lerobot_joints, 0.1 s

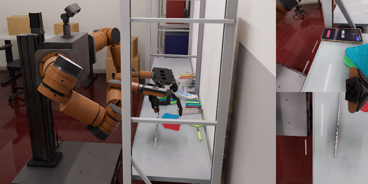R joints 147 -95 13 78 -29 -106 -102, 487 -157 144, 0 0 -100, -76 65 0, 112, tips -95 -59 161, -150 -177 144, -125 -198 142, -37 -90 43, -19 -109 35. L joints -102 -88 -60 97 -114 86 -41, 484 391 65, -22 34 -92, 56 81 17, 83, tips -91 65 156, -133 160 148, -101 171 151, -37 90 42, -19 109 34. Camera 508 -1777 851, -9 93 -34, 100 10 0
{"right_j1.pos": 147.3, "right_j2.pos": -95.2, "right_j3.pos": 13.0, "right_j4.pos": 78.3, "right_j5.pos": -28.9, "right_j6.pos": -106.3, "right_j7.pos": -102.0, "right_grip.pos": 75, "right_thumb_x.pos": -94.6, "right_thumb_y.pos": -58.5, "right_thumb_z.pos": 160.6, "right_index_x.pos": -150.1, "right_index_y.pos": -177.4, "right_index_z.pos": 144.5, "right_middle_x.pos": -125.3, "right_middle_y.pos": -198.3, "right_middle_z.pos": 142.3, "right_ring_x.pos": -36.8, "right_ring_y.pos": -89.9, "right_ring_z.pos": 43.0, "right_little_x.pos": -19.0, "right_little_y.pos": -109.2, "right_little_z.pos": 34.7, "left_j1.pos": -102.1, "left_j2.pos": -88.4, "left_j3.pos": -59.8, "left_j4.pos": 96.6, "left_j5.pos": -114.1, "left_j6.pos": 85.5, "left_j7.pos": -40.9, "left_grip.pos": 55, "left_thumb_x.pos": -91.0, "left_thumb_y.pos": 64.6, "left_thumb_z.pos": 156.2, "left_index_x.pos": -133.5, "left_index_y.pos": 160.0, "left_index_z.pos": 147.6, "left_middle_x.pos": -100.7, "left_middle_y.pos": 171.4, "left_middle_z.pos": 151.0, "left_ring_x.pos": -36.8, "left_ring_y.pos": 90.3, "left_ring_z.pos": 42.5, "left_little_x.pos": -18.5, "left_little_y.pos": 109.2, "left_little_z.pos": 34.1}

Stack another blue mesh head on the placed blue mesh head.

{"right_j1.pos": 147.3, "right_j2.pos": -95.2, "right_j3.pos": 13.0, "right_j4.pos": 78.3, "right_j5.pos": -28.9, "right_j6.pos": -106.3, "right_j7.pos": -102.0, "right_grip.pos": 74, "right_thumb_x.pos": -94.6, "right_thumb_y.pos": -58.5, "right_thumb_z.pos": 160.6, "right_index_x.pos": -150.8, "right_index_y.pos": -178.1, "right_index_z.pos": 144.1, "right_middle_x.pos": -125.6, "right_middle_y.pos": -198.6, "right_middle_z.pos": 142.1, "right_ring_x.pos": -37.1, "right_ring_y.pos": -90.3, "right_ring_z.pos": 42.8, "right_little_x.pos": -19.0, "right_little_y.pos": -109.3, "right_little_z.pos": 35.0, "left_j1.pos": -103.7, "left_j2.pos": -90.0, "left_j3.pos": -56.4, "left_j4.pos": 95.2, "left_j5.pos": -114.3, "left_j6.pos": 82.9, "left_j7.pos": -38.5, "left_grip.pos": 54, "left_thumb_x.pos": -90.9, "left_thumb_y.pos": 64.5, "left_thumb_z.pos": 156.2, "left_index_x.pos": -133.5, "left_index_y.pos": 159.8, "left_index_z.pos": 147.1, "left_middle_x.pos": -100.7, "left_middle_y.pos": 171.5, "left_middle_z.pos": 151.0, "left_ring_x.pos": -36.6, "left_ring_y.pos": 90.3, "left_ring_z.pos": 43.1, "left_little_x.pos": -18.3, "left_little_y.pos": 109.1, "left_little_z.pos": 34.9}
